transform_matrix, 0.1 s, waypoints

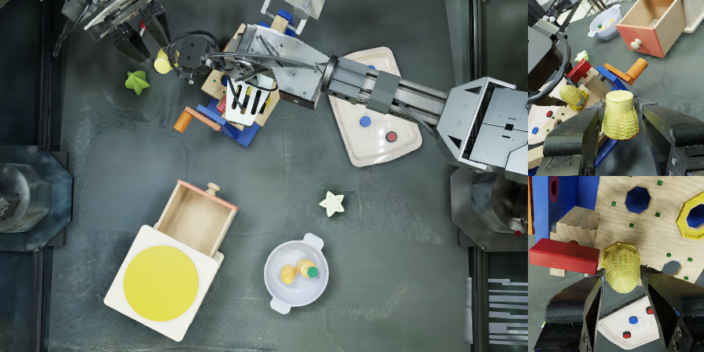R 182 6 118, 0 2 -100, 96 -29 0, 33. L 223 158 163, -79 -50 -35, -32 83 -46, 27. Camera -7 -7 856, 6 0 -100, 0 -100 0
right matrix: 0.288 0.958 0.005 0.182 0.957 -0.288 0.016 0.006 0.017 0.000 -1.000 0.118; gripper: 0.033
left matrix: -0.520 -0.323 -0.791 0.223 0.247 0.829 -0.501 0.158 0.817 -0.456 -0.352 0.163; gripper: 0.027

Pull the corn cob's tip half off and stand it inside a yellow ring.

right matrix: 0.285 0.959 -0.004 0.181 0.958 -0.285 0.020 0.005 0.018 -0.009 -1.000 0.114; gripper: 0.000
left matrix: -0.346 -0.476 -0.809 0.253 0.219 0.797 -0.562 0.127 0.912 -0.371 -0.171 0.163; gripper: 0.000
